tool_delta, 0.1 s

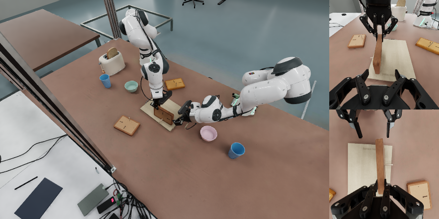R -55 928 725, 2 100 -6, -60 -4 -80, 23. L 79 948 649, -58 68 44, 59 -2 81, 87. Camera 1056, -1 80 60, 100 1 0

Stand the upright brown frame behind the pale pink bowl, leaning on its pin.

R506482508507500498477 L499500515501498502499
